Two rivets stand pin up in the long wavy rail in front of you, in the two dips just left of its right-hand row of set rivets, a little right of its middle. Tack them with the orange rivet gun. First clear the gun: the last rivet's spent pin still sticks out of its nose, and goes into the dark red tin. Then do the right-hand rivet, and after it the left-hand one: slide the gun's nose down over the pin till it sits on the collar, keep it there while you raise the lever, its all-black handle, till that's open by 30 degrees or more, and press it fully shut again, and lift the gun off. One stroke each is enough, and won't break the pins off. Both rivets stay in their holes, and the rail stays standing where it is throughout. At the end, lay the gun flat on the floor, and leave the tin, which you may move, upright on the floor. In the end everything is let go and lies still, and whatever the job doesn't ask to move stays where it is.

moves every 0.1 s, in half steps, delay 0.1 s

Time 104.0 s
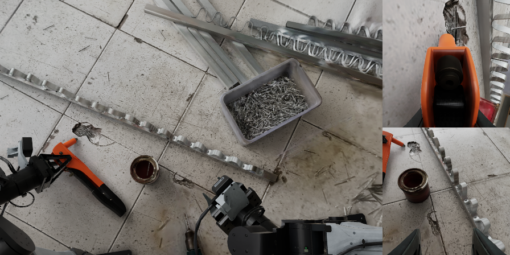C577 R517710268441555559570498572045 L423750288566557550544418536029

L504502497
L502502496
L502502496
L502502496
L502502496
L501502496
L501502496
L502502496
L502502496
L502502496
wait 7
L501502496498500500514
L501502496498500500509
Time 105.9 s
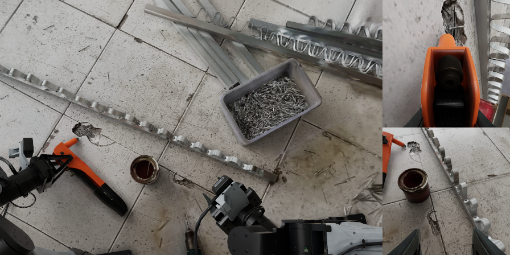C577 R517710268441555559570498572045 L423750288566556550543417536030

L500502498498500500507
L498498504
L495496505
L495496505
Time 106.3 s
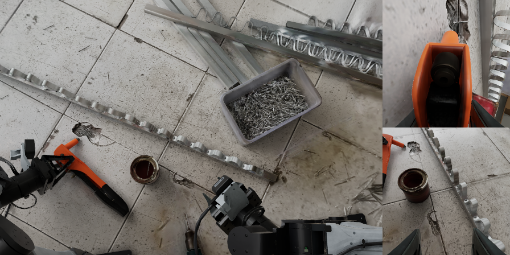C577 R517710268441555559570498572045 L424750287566557549542418538038

L495496505
L494496503502500500511
L490496501502500500511
L484496496504500502515
L479496491504500502509
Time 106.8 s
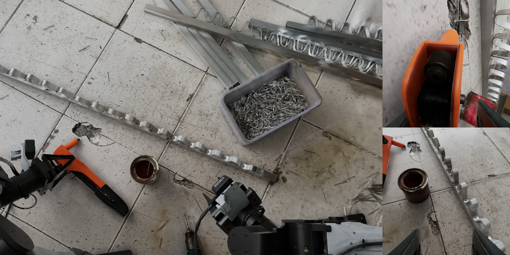C577 R517710268441555559570498572045 L424751286567556548541418539052

L472496486505502505506
L468494484505502505500
L464494479507502505500
L463494475507504507500
